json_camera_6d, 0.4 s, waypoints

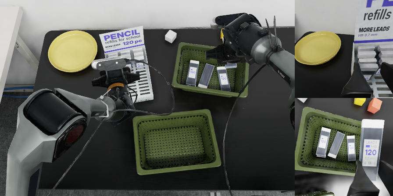R 240 -115 777, 19 10 98, 98 -7 -18, 31. L -105 -101 864, -15 -60 78, 99 -14 8, 39. Camera 847, -4 -42 -91
{"right": {"position": [0.240, -0.115, 0.777], "rotation": [-0.055, -0.992, 0.109, 0.981, -0.075, -0.180], "gripper": 0.031}, "left": {"position": [-0.105, -0.101, 0.864], "rotation": [-0.065, -0.784, -0.618, 0.987, -0.142, 0.078], "gripper": 0.039}}

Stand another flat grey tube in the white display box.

{"right": {"position": [0.178, -0.166, 0.708], "rotation": [-0.607, -0.781, -0.146, 0.713, -0.455, -0.534], "gripper": 0.021}, "left": {"position": [-0.085, -0.113, 0.780], "rotation": [-0.351, -0.784, -0.511, 0.934, -0.259, -0.245], "gripper": 0.038}}
